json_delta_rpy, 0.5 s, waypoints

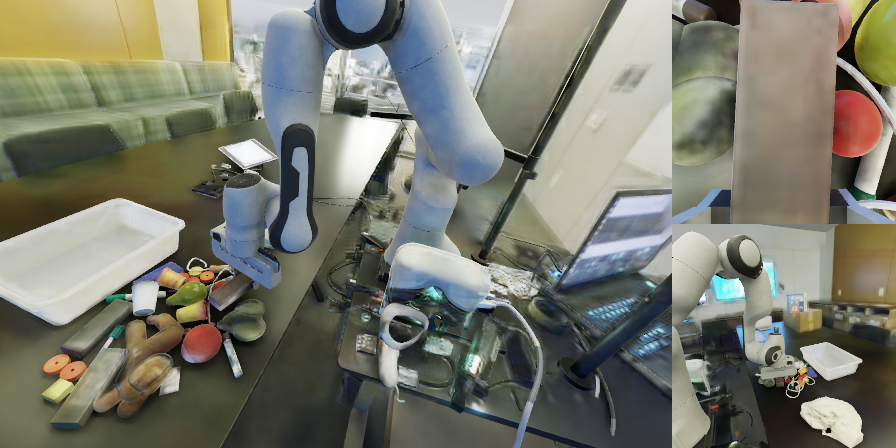R 397 191 55, 1 1 -100, 97 -24 1, 43. Camera 99 640 587, 16 -83 -54, -95 -28 14

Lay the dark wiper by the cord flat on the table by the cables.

{"arm": {"position": {"x": -15.3, "y": -173.4, "z": 106.3}, "rotation": {"roll": -0.3, "pitch": 0.9, "yaw": 5.0}, "grip": 0.48}}
